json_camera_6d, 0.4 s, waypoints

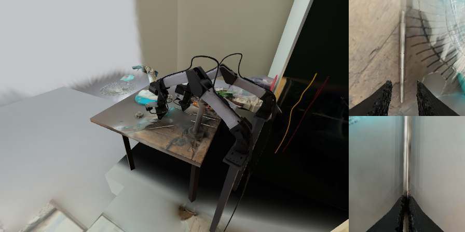R 73 -50 1212, -18 68 71, 74 -38 55, 7. L -100 5 998, -18 81 56, -23 -58 78, 33. Camera 645, 0 -84 -55
{"right": {"position": [0.073, -0.050, 1.212], "rotation": [-0.646, -0.631, 0.430, 0.741, -0.382, 0.552], "gripper": 0.007}, "left": {"position": [-0.100, 0.005, 0.998], "rotation": [-0.957, -0.008, -0.290, -0.231, -0.584, 0.778], "gripper": 0.033}}

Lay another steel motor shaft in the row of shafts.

{"right": {"position": [0.067, -0.106, 1.174], "rotation": [-0.583, -0.672, 0.456, 0.782, -0.312, 0.539], "gripper": 0.000}, "left": {"position": [-0.100, 0.005, 0.998], "rotation": [-0.957, -0.008, -0.290, -0.231, -0.584, 0.778], "gripper": 0.034}}
